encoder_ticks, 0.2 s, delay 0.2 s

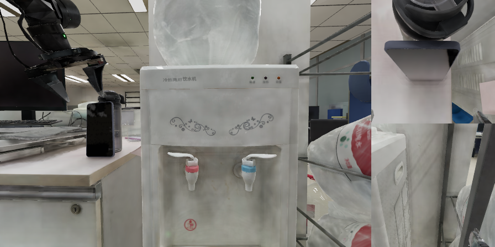R joints 4 2 0 1 4 0, 246 -298 155, 100 -2 -6, -2 -100 2, 88. L joints -4 100 90 -44 7 -3, 451 252 168, 50 -15 -85, -7 -99 13, 87. Camera 74 -10 108, 100 1 -3, 1 -100 -1
2097,2068,2050,2056,2099,2046,88,2005,3188,3069,1542,2124,2010,87

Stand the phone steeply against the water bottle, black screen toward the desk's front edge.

2097,2068,2050,2056,2099,2046,88,2004,3153,3046,1528,2124,2014,88
